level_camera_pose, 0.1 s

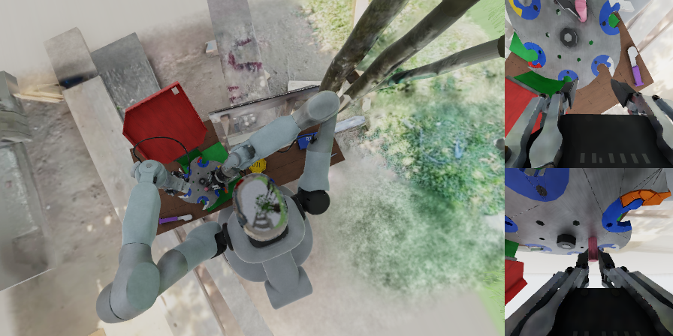R -216 1063 92, -60 71 -37, 53 0 -85, 16. L -330 1017 107, 0 100 0, -35 0 -94, 59. Camera 1626, 0 98 18, 100 0 0
R446766273440571463553500415016 L418754277500600500465500406059

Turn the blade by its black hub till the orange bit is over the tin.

R446762273440571463553500415000 L418754277500600500465500406060
